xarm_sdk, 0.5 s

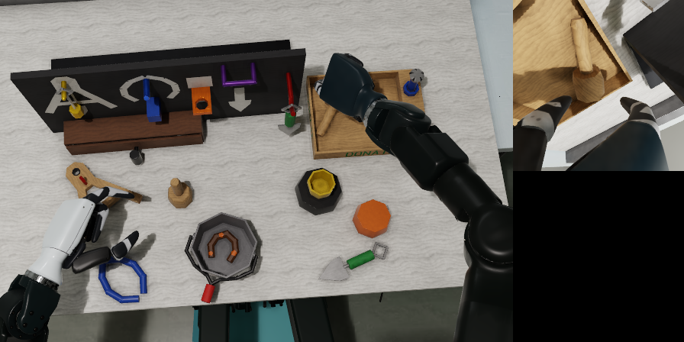R 655 -151 89, 46 -1 -89, 51 82 26, 56, tips -5 54 202, 1 123 199, -12 80 139, -35 88 135, -57 99 133. L 432 217 140, 11 -93 -34, 99 8 10, 54, tips -17 69 178, -8 174 173, 5 111 123, 28 117 119, 51 127 115. Camera 150 28 1231, 30 -2 -95, -6 -100 0
right.set_servo_cartesian([655.5, -150.7, 89.2, 163.6, 22.7, 141.6])
right.set_gripper_position(505)
right.move_thumb(-4.7, 54.0, 201.8)
right.move_index(1.3, 122.8, 199.4)
right.move_middle(-12.0, 80.3, 138.7)
right.move_ring(-34.9, 88.4, 134.7)
right.move_little(-57.2, 99.3, 133.5)
left.set_servo_cartesian([431.8, 216.8, 139.9, 164.0, 69.0, 79.8])
left.set_gripper_position(474)
left.move_thumb(-17.2, 69.2, 178.4)
left.move_index(-7.6, 173.8, 172.7)
left.move_middle(4.9, 110.9, 123.2)
left.move_ring(28.0, 116.9, 118.5)
left.move_little(51.2, 127.1, 114.9)

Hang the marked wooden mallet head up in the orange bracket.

right.set_servo_cartesian([657.4, -154.6, 94.5, 163.8, 23.3, 141.7])
right.set_gripper_position(557)
right.move_thumb(-4.7, 54.2, 201.8)
right.move_index(1.3, 122.7, 199.3)
left.set_servo_cartesian([494.4, 170.9, 109.6, 178.6, 60.0, 86.0])
left.set_gripper_position(403)
left.move_thumb(-16.9, 71.9, 179.8)
left.move_index(-7.4, 171.7, 172.9)
